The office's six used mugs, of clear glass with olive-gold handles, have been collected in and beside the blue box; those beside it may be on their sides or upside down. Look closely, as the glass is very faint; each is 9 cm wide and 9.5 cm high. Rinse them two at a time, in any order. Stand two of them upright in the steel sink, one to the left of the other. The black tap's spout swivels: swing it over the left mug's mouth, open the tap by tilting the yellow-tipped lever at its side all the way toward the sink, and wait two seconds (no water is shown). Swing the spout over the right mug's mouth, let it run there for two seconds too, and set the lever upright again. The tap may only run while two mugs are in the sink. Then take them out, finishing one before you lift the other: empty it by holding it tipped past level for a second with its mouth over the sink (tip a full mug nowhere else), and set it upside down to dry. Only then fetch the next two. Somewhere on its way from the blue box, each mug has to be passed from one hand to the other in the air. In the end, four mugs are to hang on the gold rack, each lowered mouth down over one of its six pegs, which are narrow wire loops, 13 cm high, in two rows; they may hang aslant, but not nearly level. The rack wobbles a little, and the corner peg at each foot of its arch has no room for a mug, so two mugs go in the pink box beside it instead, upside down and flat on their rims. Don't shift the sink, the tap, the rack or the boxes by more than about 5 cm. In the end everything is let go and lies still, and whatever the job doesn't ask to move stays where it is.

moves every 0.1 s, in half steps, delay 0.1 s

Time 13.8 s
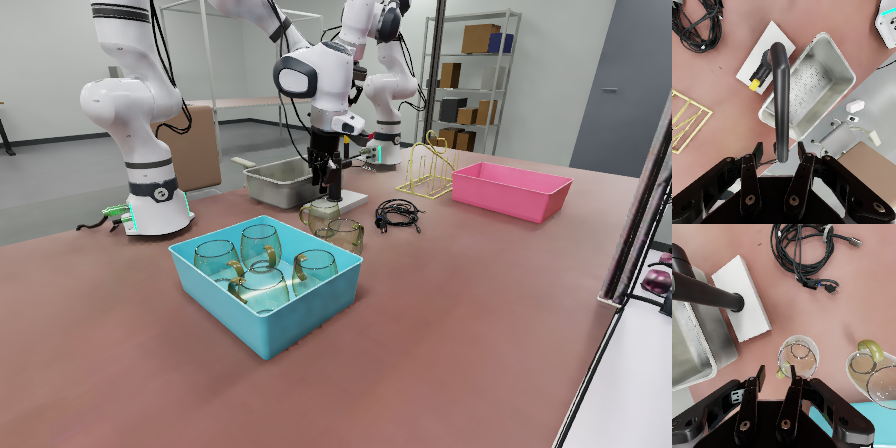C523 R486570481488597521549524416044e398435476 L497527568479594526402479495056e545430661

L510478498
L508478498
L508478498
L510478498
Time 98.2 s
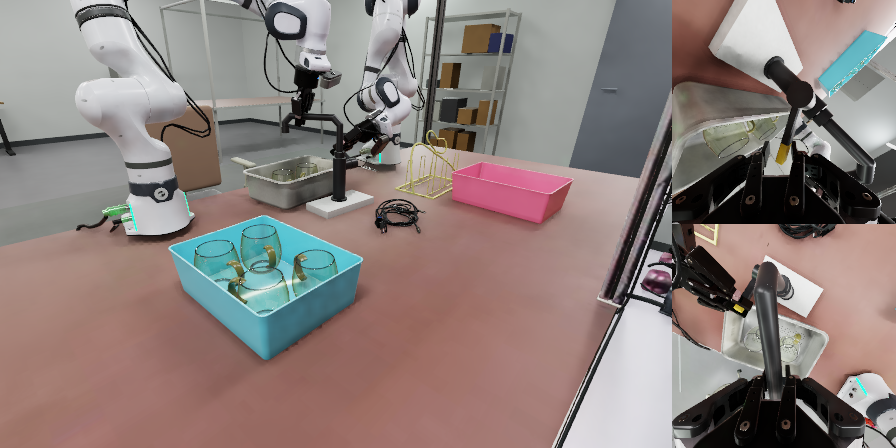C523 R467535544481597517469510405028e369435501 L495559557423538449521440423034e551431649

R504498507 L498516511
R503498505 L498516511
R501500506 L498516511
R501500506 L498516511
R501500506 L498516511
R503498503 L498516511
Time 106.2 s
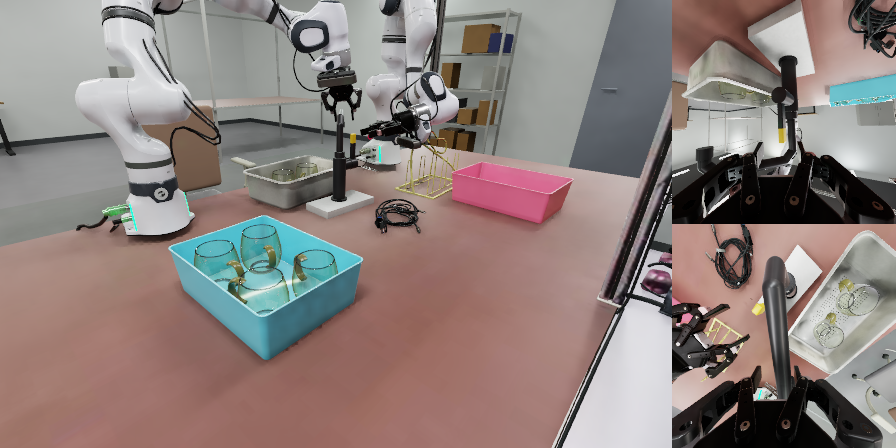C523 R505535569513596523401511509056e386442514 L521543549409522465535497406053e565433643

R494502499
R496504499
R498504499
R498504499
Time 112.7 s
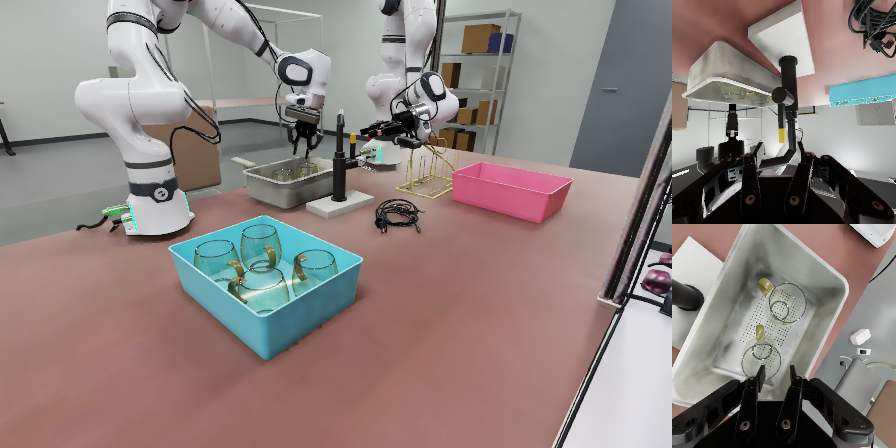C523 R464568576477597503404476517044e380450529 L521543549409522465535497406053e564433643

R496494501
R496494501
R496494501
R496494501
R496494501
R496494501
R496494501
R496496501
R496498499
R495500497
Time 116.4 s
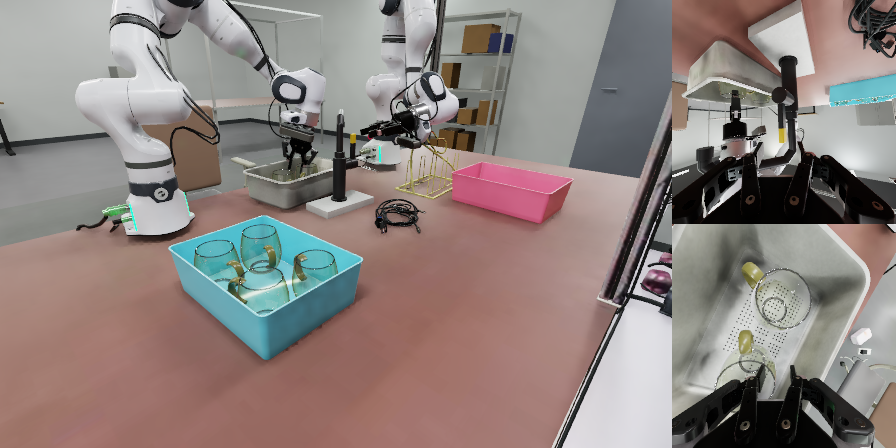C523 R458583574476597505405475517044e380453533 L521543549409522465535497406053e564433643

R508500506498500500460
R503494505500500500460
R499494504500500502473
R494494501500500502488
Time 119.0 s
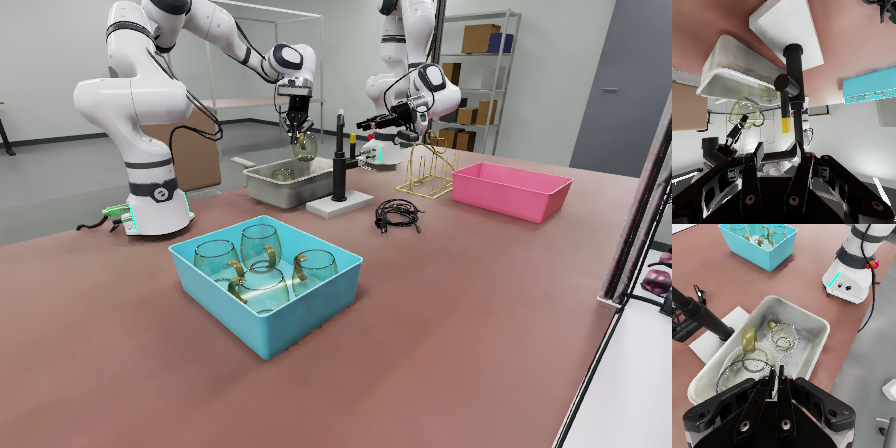C523 R459555571491585448401496511009e370463542 L515534549405527483516495401053e562432645

R538462487438486473491 L457422520500556482500
R540460487438488473491 L457428520500556482500
R542460486440488473491 L459432520500556482500
R544460488440486473491 L459438520502556481492
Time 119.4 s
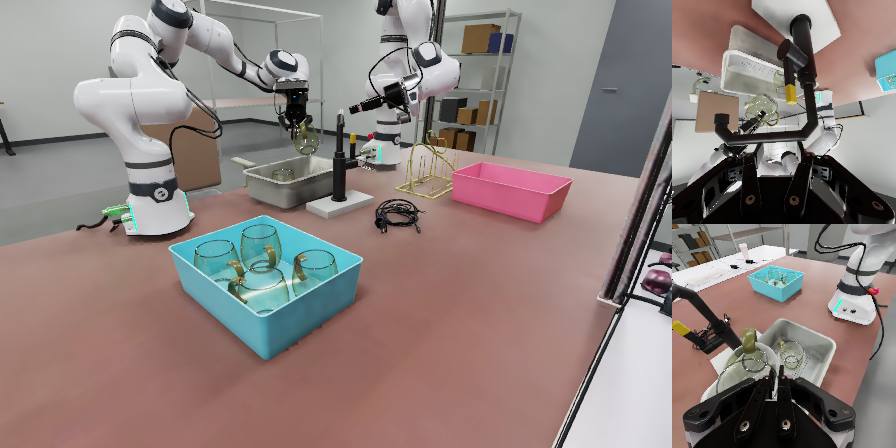C523 R459550569501570429400505504009e368472548 L507523551406535505493495400053e560432646

R542460488441486475491e499602548 L457444518502556483492
R540458489441486475491 L457454516502556483493
R540456489439484477491 L460462511503556485500
R542454488437482478491 L463470509503556487500
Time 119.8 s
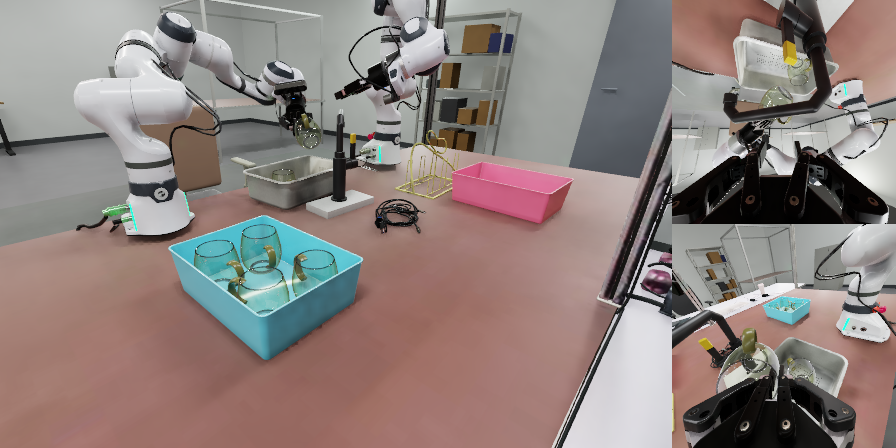C523 R462545567511546412401516496009e367484554 L496512556416545531463496407045e558432643

R540452489438482480491 L468474505505556486500
R539452489438482480491 L472478502505558486500
R535450490438482482491 L473478500505558486500
R531448493440484481491 L479480497505554486500
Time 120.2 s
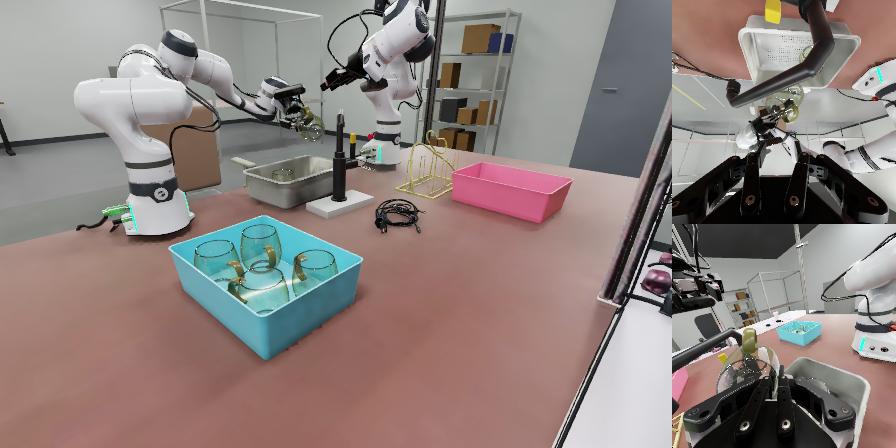C523 R465541565520519404403521484009e366495557 L487507560432552552440500420045e559435635

R527450494443484483491 L486486491505548486500
R522456497453486484491 L499492486506538490500
R520454497454486486491 L509498484504528493500
R518452496452486487491 L518504481504522493500
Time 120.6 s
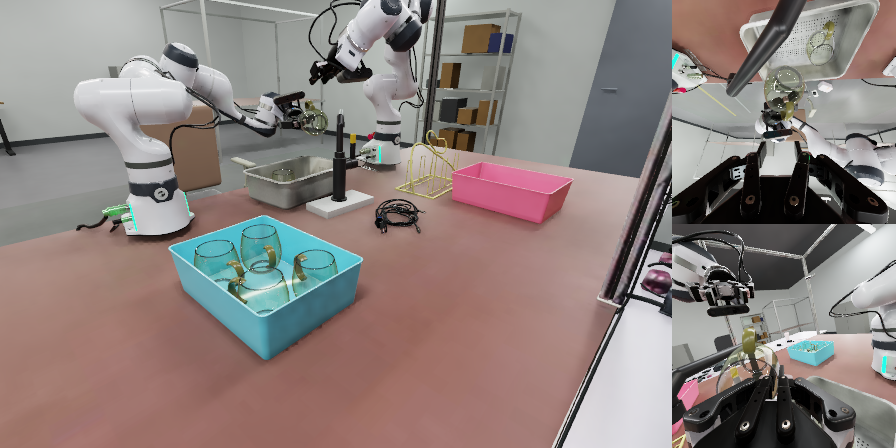C523 R467537563526498403406523475009e364503558 L480503562446554564425504434045e558440626

R517454494456488488491 L525508482504516493500
R515458492456490488491 L529510483503512495500
R514458491458490489491 L529512483503508497500
R514458491458490489491 L531512484503506497500
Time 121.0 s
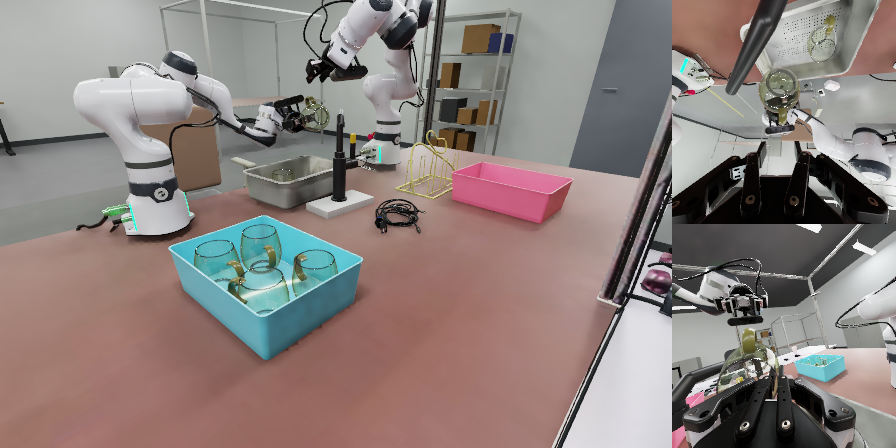C523 R468534563528483406408523468009e363508559 L479502562450554567422505437045e558442622

R513462493465490492491 L534514486503506495500
R513466495468490493491e481508496 L532514486503506495500
R516466496470490495491e483502498 L525510486
R516472496476490495491 L518508488
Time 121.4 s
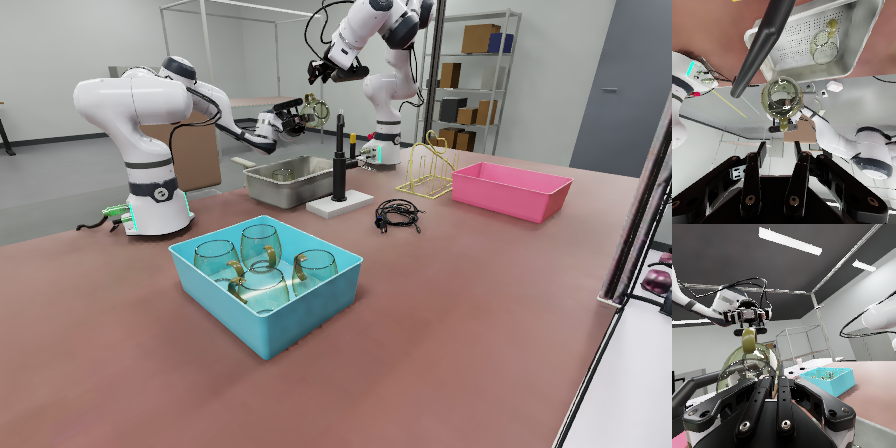C523 R469531563529469409409522464009e361511559 L481503561452555568421507439045e559443620

R513478493485492497491 L511504493
R513480495489494496491 L506500499
R511480495491492498491 L502498501
R512480497491492498491 L501496504
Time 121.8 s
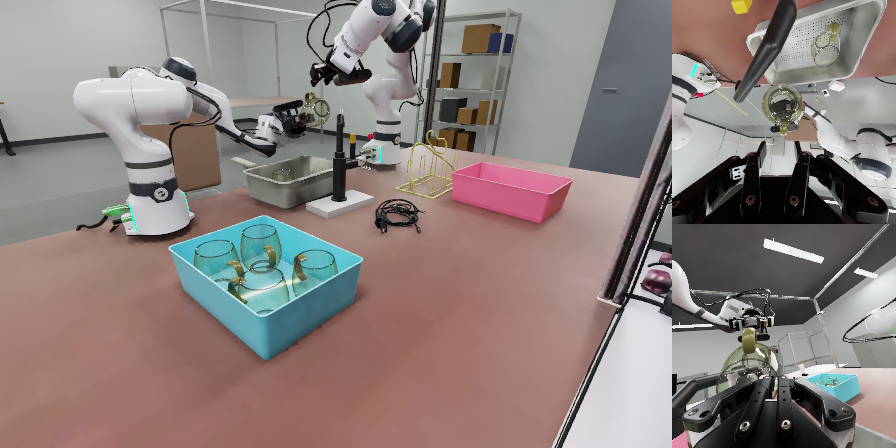C523 R469530562529465411410520462009e361512559 L483504559452554570421508440045e559445618

R512482497491492498491 L501496504
R509486496493494497491 L499498506
R507492494 L499500506
R503494497 L501500506
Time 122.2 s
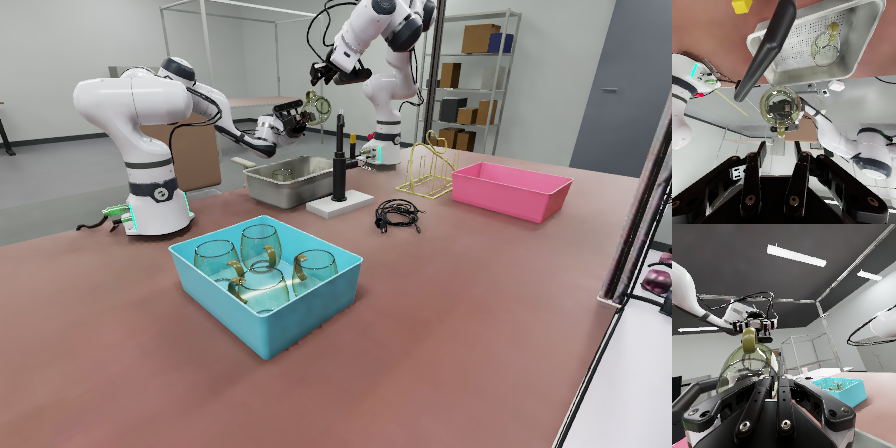C523 R470528562531461413411519459009e360512558 L483504559452554570421508440045e559445618

R501496498 L501500504
R502498500 L503500503
L503500503
L503502503
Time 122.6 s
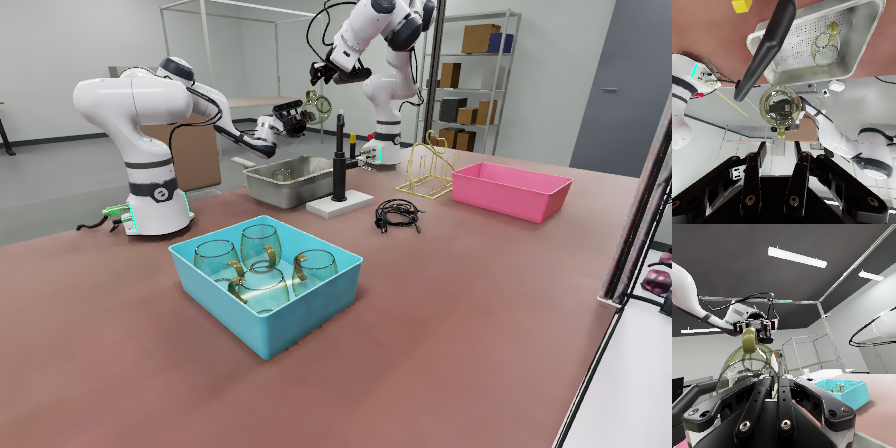C523 R470528562532461414411520458009e359512558 L483503559453554569421508440045e559445618

L501504504
L501504504
L499504504
hold
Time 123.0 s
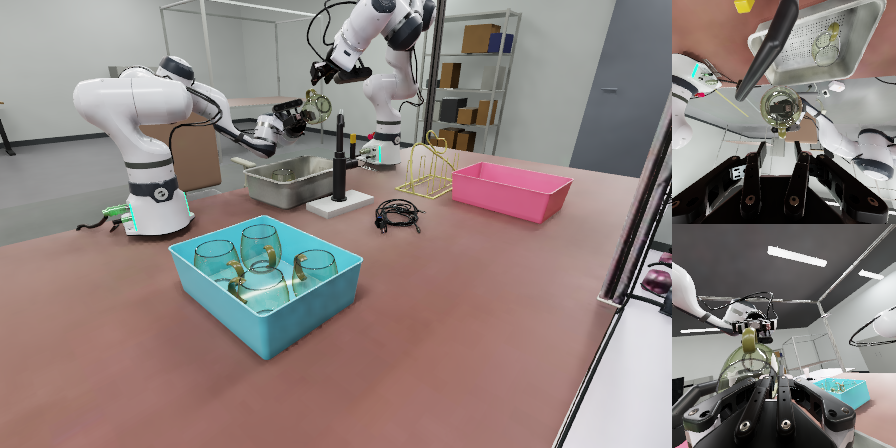C523 R470528562532461413411520458009e359511558 L483503560453554569421508440045e559445618

hold
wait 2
L497500497
L497500497
hold
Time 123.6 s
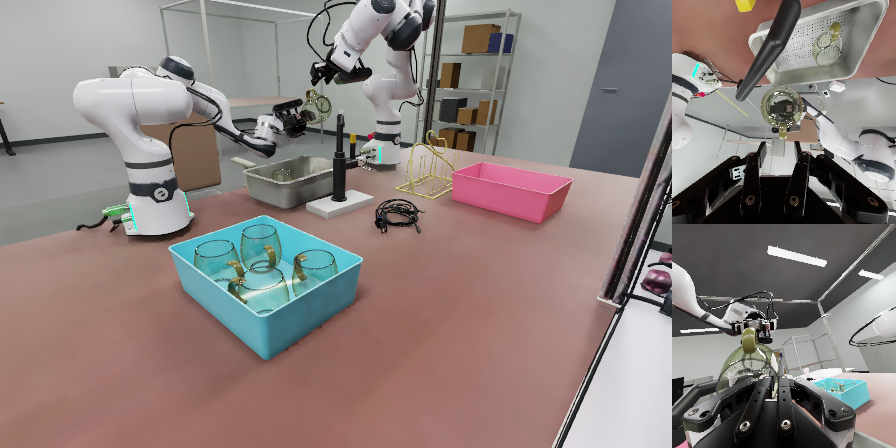C523 R470528562532461413411520459009e359511558 L483504560453554569421508440045e559444619

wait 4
L495504505
L492508508
L483518523501500498500
L473528533503500495500
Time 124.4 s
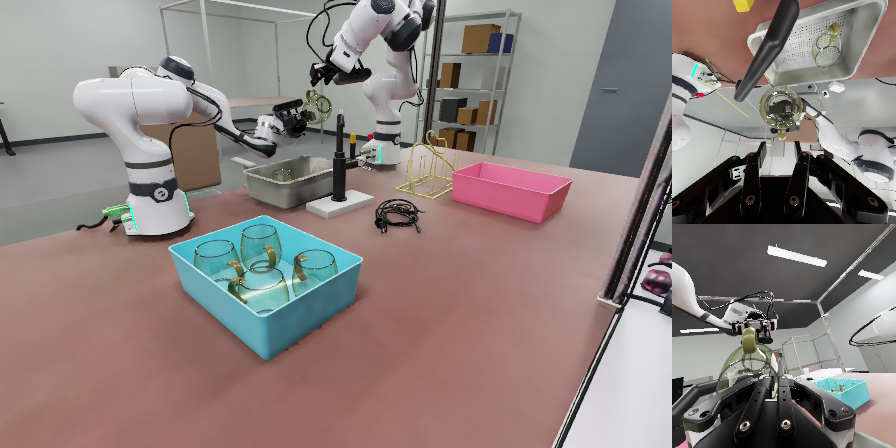C523 R470528562532461413411520459009e359511558 L483504560453555569421508439045e559444619

L465534545504498493500
L460538550504498493500
L470526538504498493500
L470520538503498495500
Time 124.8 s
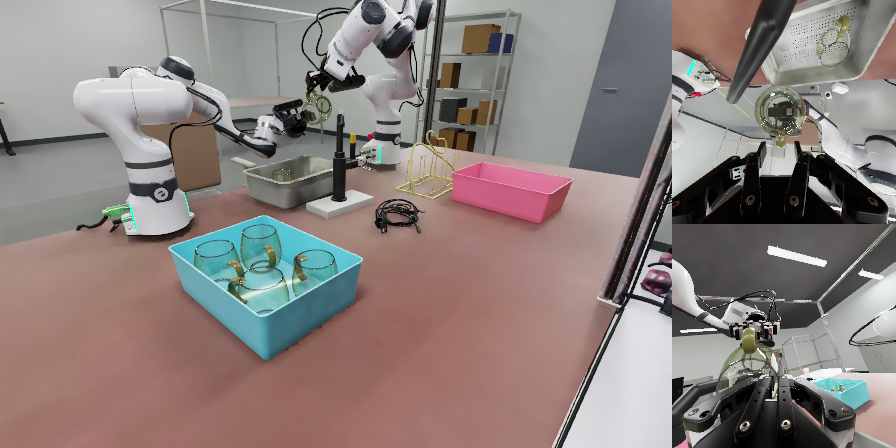C523 R470528562532461413411520459009e359511558 L478511567455555570421512440045e558443621

L473516533
L474512529
L473510527
L475508524
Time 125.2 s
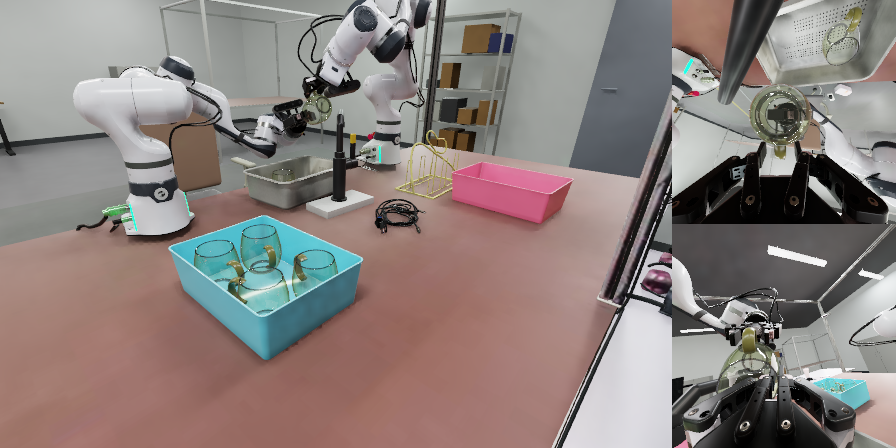C523 R470528562532461413411520459009e359511558 L476514570456556571421513440045e557442623

L478504520
L478504520
L479502517
L479502517
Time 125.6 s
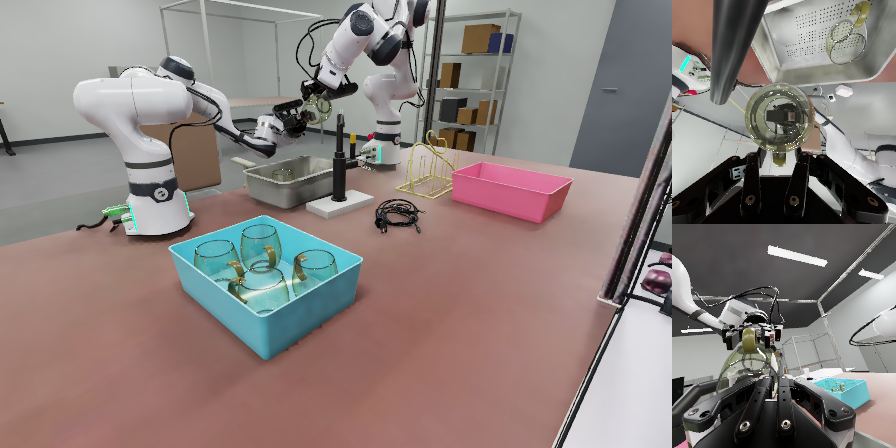C523 R470528562532461413411520458009e359511558 L474516573456556571421514440045e556441624

L481498515
L480496513
L482496510
L483494508
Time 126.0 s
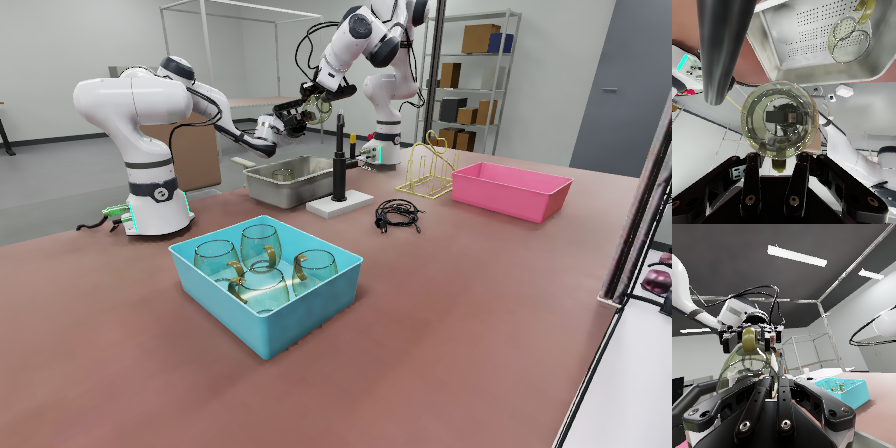C523 R471528562532461413411520459009e360511558 L474518575456556571421514440045e555440625

L483492506
L484490504
L484490504
L484490504
L484490504
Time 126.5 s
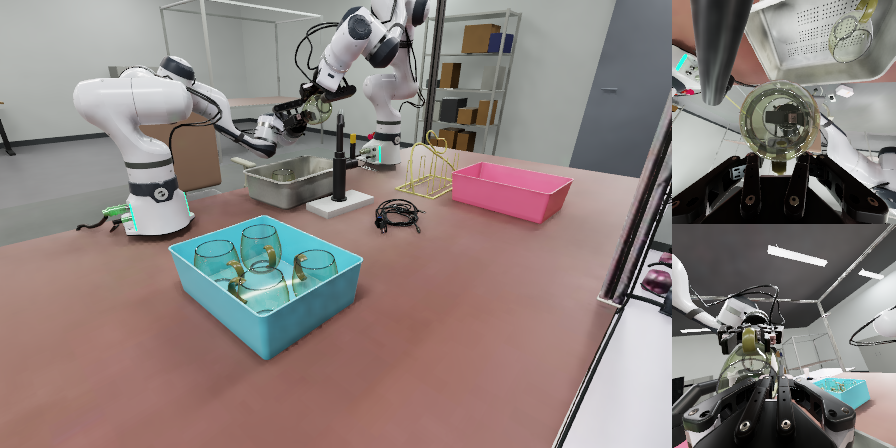C523 R471528562532461413411520459009e360511558 L473518575456556571421514440045e555440626

L488492503500498502460
L494496501500498502460
L500498498500498500460
L503500497500498500473
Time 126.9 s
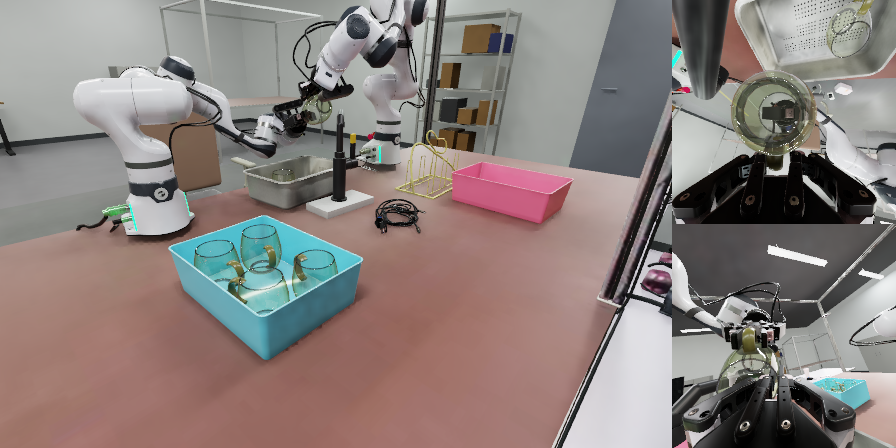C523 R470528562532461413411520459009e360511558 L471517576455555570421513440023e555440626

L501500496500500500482
L501500496500500500482
L501500496500500500482
hold
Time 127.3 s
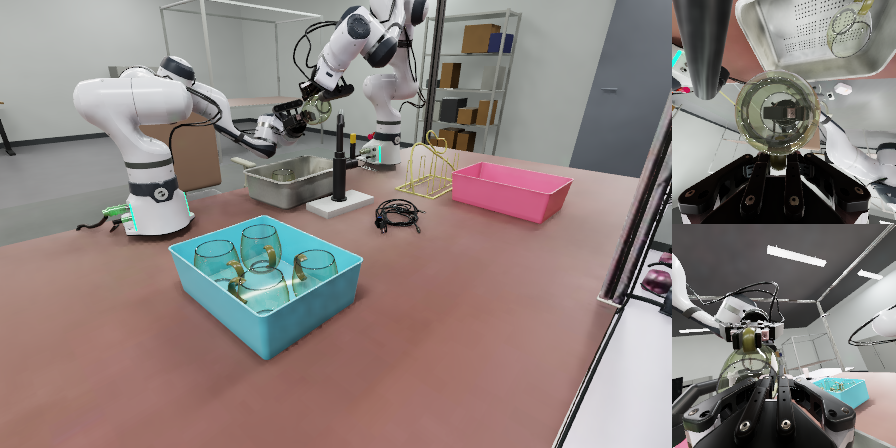C523 R470528562531461413411520459009e360511558 L471517576455555570422513439018e555439627

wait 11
R501498504498500500535
R501498504498500500535
R501498504498500500535
R500502500499500502524
